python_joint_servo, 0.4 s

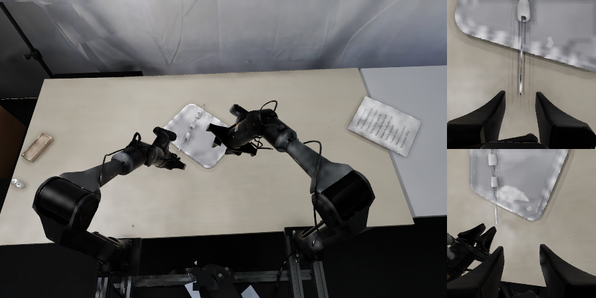R joints 31 94 -68 27 51 38, 283 -41 177, 16 45 -88, -31 -82 -48, 41. L joints -27 96 -46 -3 24 0, 302 143 59, 33 -16 -93, -43 -90 0, 33. Camera -109 -28 925, 46 -2 -89, -5 -100 0
right.servo_j([0.545, 1.638, -1.187, 0.465, 0.892, 0.666])
right.gripper.move(0.041)
left.servo_j([-0.464, 1.672, -0.796, -0.052, 0.421, 0.002])
left.gripper.move(0.033)

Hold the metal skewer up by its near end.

right.gripper.move(0.040)
left.servo_j([-0.463, 1.830, -0.776, -0.101, 0.204, 0.062])
left.gripper.move(0.024)
